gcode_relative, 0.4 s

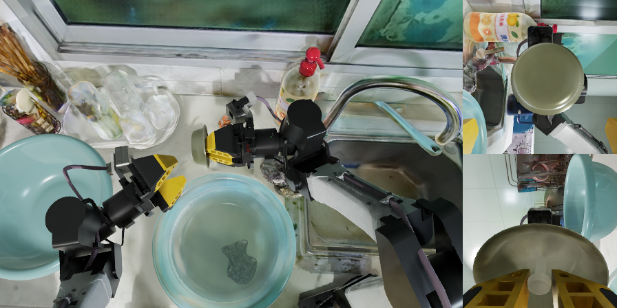R 363 -26 232, 21 98 -1, -2 0 -100, 15. L 334 45 227, 35 -94 -2, 4 0 100, 93. Camera 140 0 754, 35 -12 -93, -29 -96 1

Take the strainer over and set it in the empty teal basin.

T1 G91 G1 X-0.4 Y0.1 Z0.2 A0.0 B0.0 C0.2 S0.0
T2 G91 G1 X-0.1 Y0.0 Z-0.2 A0.3 B0.0 C0.1 S94.0
